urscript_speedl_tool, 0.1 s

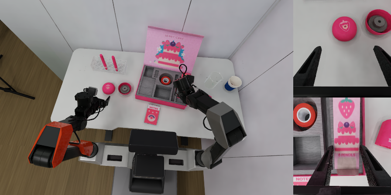R 225 805 370, 12 82 56, 97 3 -25, 47. L -252 817 348, 17 55 82, 98 0 -21, 94. Camera 907, 2 92 39, 100 -2 0

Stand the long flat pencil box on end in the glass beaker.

speedl(in_tool([0.063, 0.023, -0.049, 0.05, -0.14, 0.69]), a=5) # right
rq_move(147) # right
speedl(in_tool([0.000, 0.000, 0.000, 0.00, 0.00, 0.00]), a=5) # left
rq_move(14) # left
